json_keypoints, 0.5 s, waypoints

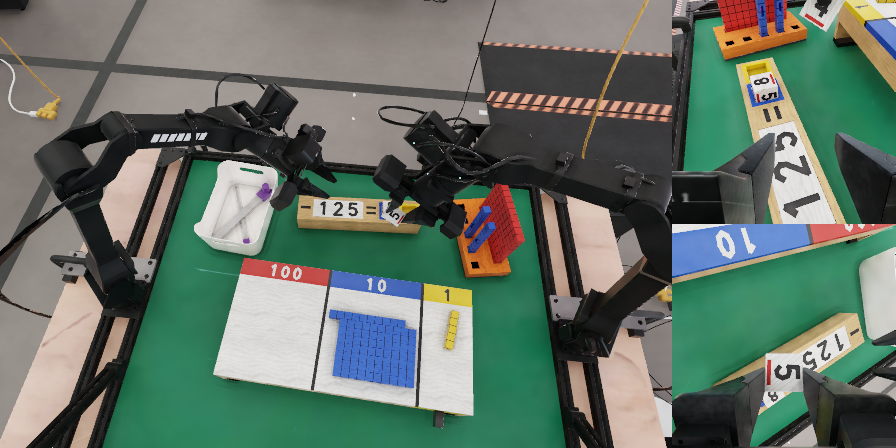R 168 -74 162, -2 46 -89, 33 84 42, 30. L 231 66 136, -22 -82 -54, -97 26 0, 36. Camera -198 21 824, 45 3 -89, 9 -100 2
{"right": {"points": [170.7, -128.5, 269.2, 159.6, -94.9, 151.9, 176.0, -52.9, 172.9]}, "left": {"points": [256.5, 163.7, 200.7, 203.6, 72.9, 136.3, 257.6, 58.5, 136.5]}}

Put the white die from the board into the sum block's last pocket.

{"right": {"points": [180.6, -155.4, 272.4, 176.2, -113.1, 159.7, 187.7, -98.2, 166.6]}, "left": {"points": [256.5, 163.6, 200.8, 203.7, 72.9, 136.3, 257.7, 58.5, 136.6]}}
